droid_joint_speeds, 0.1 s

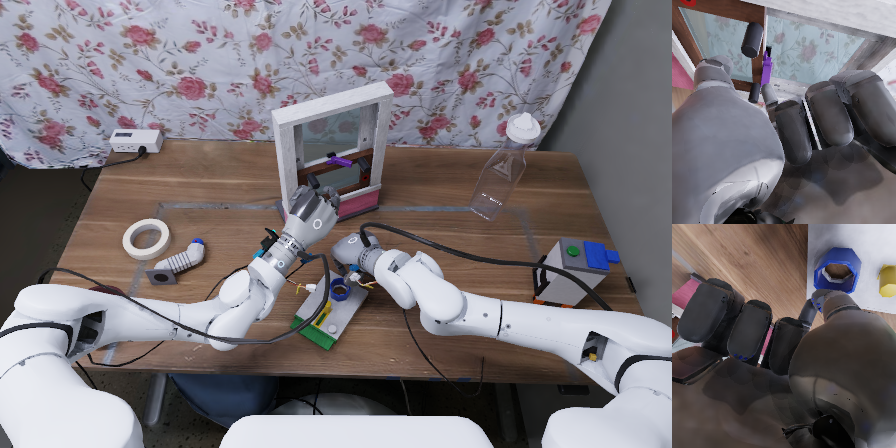R joints -4 -52 -85 -128 -39 -39 35, 482 -12 93, 2 1 -100, -96 -28 -2, 0, tips -30 -163 225, -30 -167 227, -13 -144 135, 8 -147 132, 29 -154 129. L joints -11 49 118 -109 93 60 -8, 607 51 221, 92 19 -34, 38 -59 71, 40, tips -62 141 225, -62 191 226, -25 147 126, -5 153 128, 13 161 121. Camera -9 17 968, 59 -1 -81, 1 -100 2

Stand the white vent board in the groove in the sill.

[0.00, 0.00, 0.00, 0.00, 0.00, 0.00, 0.00, 1.00, 0.000, 0.000, 0.000, 0.000, 0.000, 0.000, 0.000, 0.000, 0.000, 0.000, 0.000, 0.000, 0.000, 0.000, 0.000, 0.00, -0.05, 0.02, 0.27, 0.21, 0.03, 0.15, 0.56, 0.000, 0.000, 0.000, 0.000, 0.000, 0.000, 0.000, 0.000, 0.000, 0.000, 0.000, 0.000, 0.000, 0.000, 0.000]
